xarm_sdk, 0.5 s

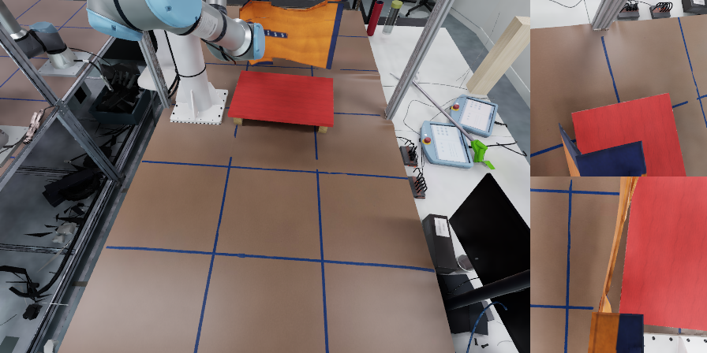R 296 205 459, -3 0 -100, 3 -100 0, 14. L 636 182 479, 1 -38 -92, -24 -90 37, 12. Camera 400 -1130 979, -3 57 -82, 100 6 0
right.set_servo_cartesian([295.7, 205.3, 459.1, 179.9, 1.9, 1.8])
right.set_gripper_position(134)
left.set_servo_cartesian([636.1, 181.6, 478.9, 158.3, -5.6, -12.6])
left.set_gripper_position(117)

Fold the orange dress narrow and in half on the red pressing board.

right.set_servo_cartesian([290.5, 134.3, 412.4, 179.9, 1.9, 1.8])
right.set_gripper_position(2)
left.set_servo_cartesian([627.5, 110.1, 433.9, 158.2, -5.6, -12.7])
left.set_gripper_position(2)
